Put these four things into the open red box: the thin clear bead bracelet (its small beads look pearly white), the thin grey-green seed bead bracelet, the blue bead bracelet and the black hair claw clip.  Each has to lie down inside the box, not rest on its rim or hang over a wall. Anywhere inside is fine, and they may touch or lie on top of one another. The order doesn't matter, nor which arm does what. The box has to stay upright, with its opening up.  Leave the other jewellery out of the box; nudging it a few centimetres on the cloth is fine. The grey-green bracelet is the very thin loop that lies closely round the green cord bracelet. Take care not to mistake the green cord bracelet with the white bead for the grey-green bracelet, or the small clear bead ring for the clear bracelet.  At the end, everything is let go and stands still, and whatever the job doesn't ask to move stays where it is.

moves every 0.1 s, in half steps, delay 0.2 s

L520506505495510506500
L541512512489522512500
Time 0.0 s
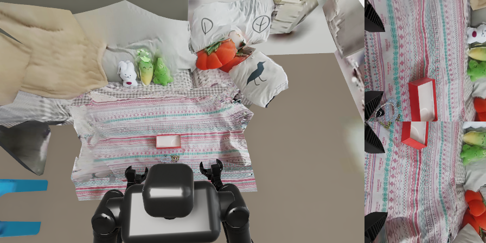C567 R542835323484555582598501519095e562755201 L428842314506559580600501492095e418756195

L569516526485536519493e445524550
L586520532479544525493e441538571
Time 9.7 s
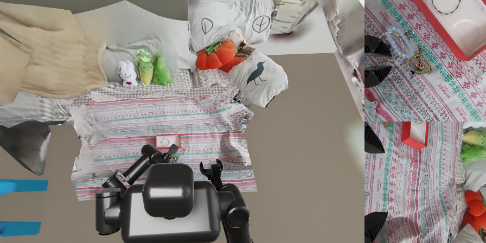C567 R542835323484555582598501519095e562755201 L476864319508599510581500441014e417772270

hold
hold
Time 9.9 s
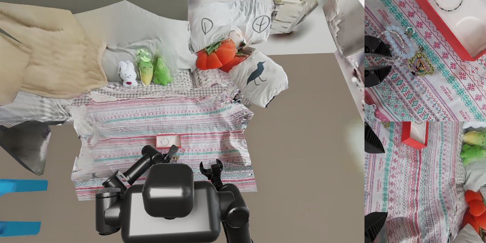C567 R542835323484555582598501519095e562755201 L475865319507599510580500441014e417772271

hold
L500512503
L500524506500498500500
L500528503
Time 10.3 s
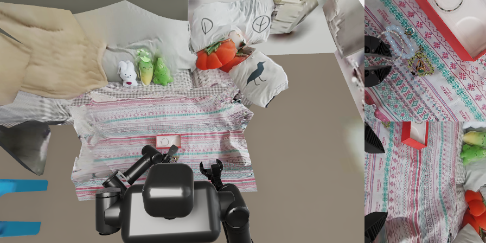C567 R542835323484555582598501519095e562755201 L475866319508599510581500441014e417772271

L501528501500498500500
L500518500
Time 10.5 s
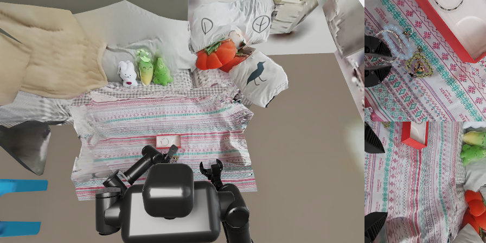C567 R542835323484555582598501519095e562755201 L475869320507599510581500441014e418772271

L499512499e495494514
L501506501500500500486e495494514
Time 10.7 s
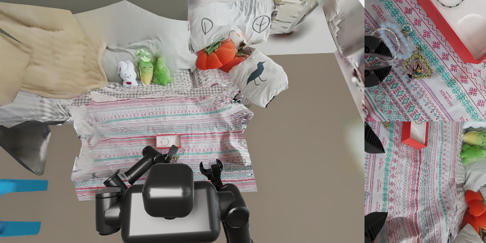C567 R542835323484555582598501519095e562755201 L475871320507599510581500442014e418772272

L493504504500500503486
L494502500500500503492
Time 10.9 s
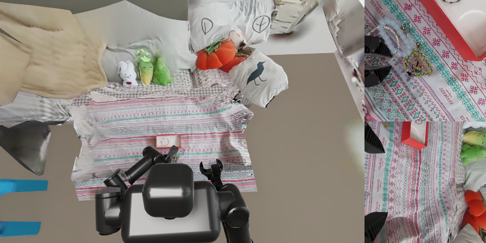C567 R542835323484555582598501519095e562755201 L476871320508599510581499442009e418771273

L496502499
L496502499
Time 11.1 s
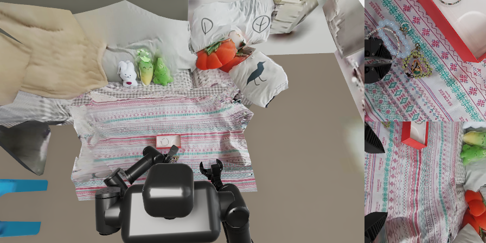C567 R542835323484555582598501519095e562755201 L476871320507599510581500442005e418771273

L496502499
L496492499
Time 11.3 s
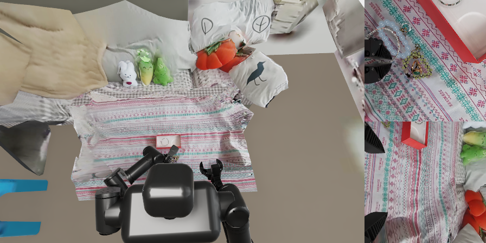C567 R542835323484555582598501519095e562755201 L476871320507599510581500442005e418771273

L496480499
L499462504
L500452506
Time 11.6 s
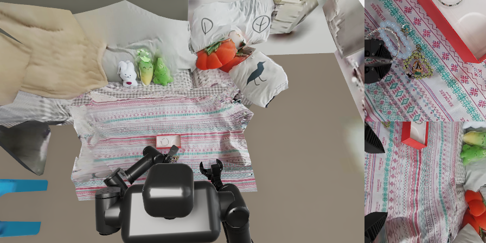C567 R542835323484555582598501519095e562755201 L476869320507599510581501442005e417771273

L500442508e482492510
L499436510e481490515
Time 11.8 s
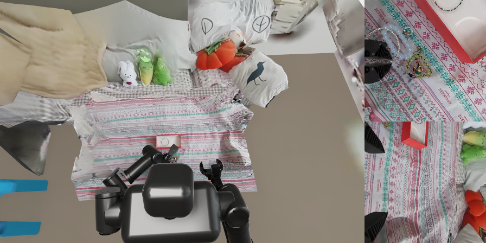C567 R542835323484555582598501519095e562755201 L476864321506599510581501442005e416771273

L495460514
L499486510
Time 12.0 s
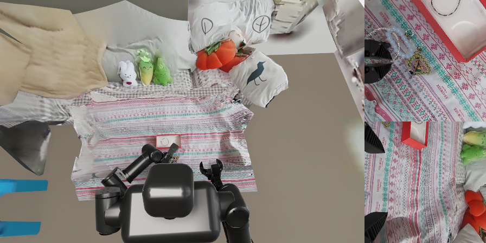C567 R542835323484555582598501519095e562755201 L475858320506599509581500442005e415770274

hold
hold
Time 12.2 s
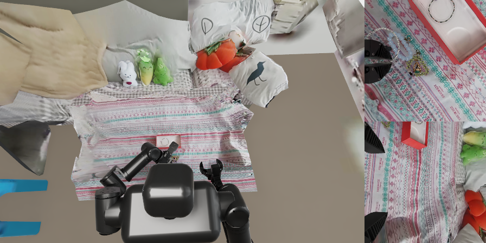C567 R542835323484555582598501519095e562755201 L476856322507599510581500442005e414770275

L495490528503494497496
L492478555506488497496
L486474597510482495496
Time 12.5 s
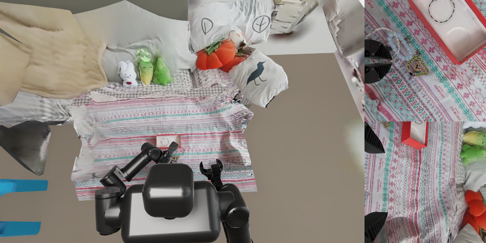C567 R542835323484555582598501519095e562755201 L476856323507599510582500443005e414769275

L486474619511478494496e496472554
L481484631514476494496e502468559
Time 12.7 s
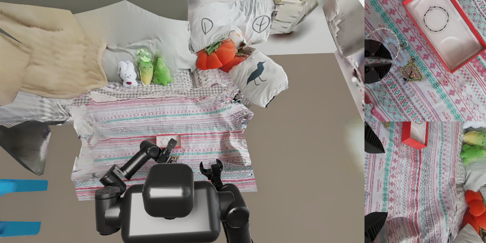C567 R542835323484555582598501519095e562755201 L474853331508599514585500447005e414768278

L478498631513476495496
L483528588508482497496
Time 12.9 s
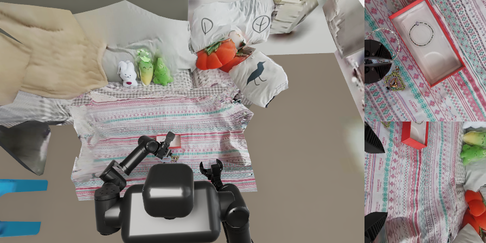C567 R542835323484555582598501519095e562755201 L473851345510598520589500455005e415765284

L493550554506490497496
L495556517
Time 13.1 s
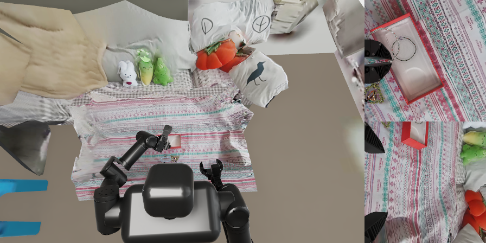C567 R542835323484555582598501519095e562755201 L471853356510597524593500462005e416763287

L496544504
L500522500499500501514
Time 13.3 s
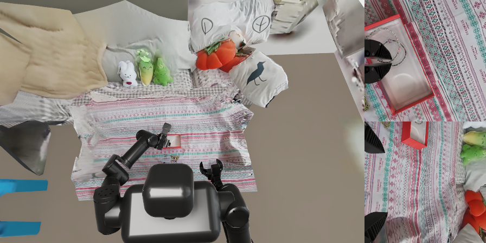C567 R542835323484555582598501519095e562755201 L471859358510596524593500463005e418763289

L499508499499500501509
L501500501500500500506
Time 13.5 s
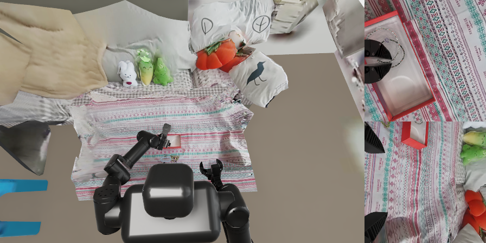C567 R542835323484555582598501519095e562755201 L470862358509597524593500463006e420763290

hold
hold
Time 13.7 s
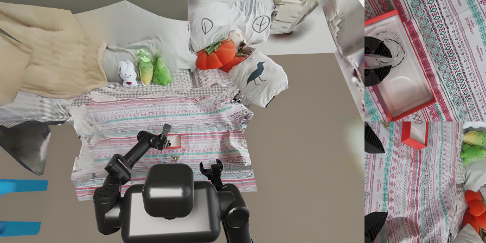C567 R542835323484555582598501519095e562755201 L471862358509597524593500463013e420763290

hold
hold
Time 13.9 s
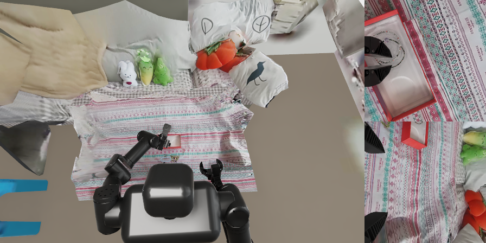C567 R542835323484555582598501519095e562755201 L471862358509597524593500463013e420763290

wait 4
L500480500
L500458500
L496448475499500501500
L494452445496502502500
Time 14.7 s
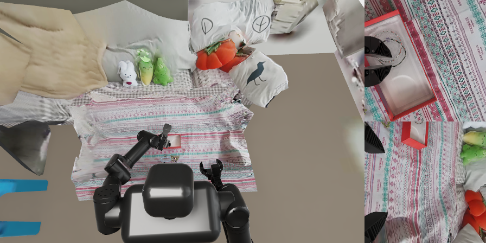C567 R542835323484555582598501519095e562755201 L471858358509597524593500463013e418763289

L492478407494502500510
L487496389494500500510
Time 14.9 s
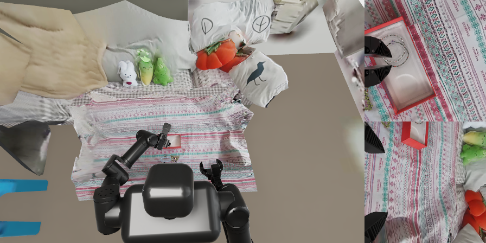C567 R542835323484555582598501519095e562755201 L470853352508597522593501463013e415764286

L487520374493502502516
L488528379493502502511
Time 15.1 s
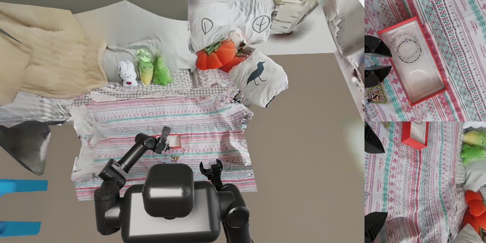C567 R542835323484555582598501519095e562755201 L469852342508598521593501463020e411767279

L490542400493500502512
L492554421494500500508
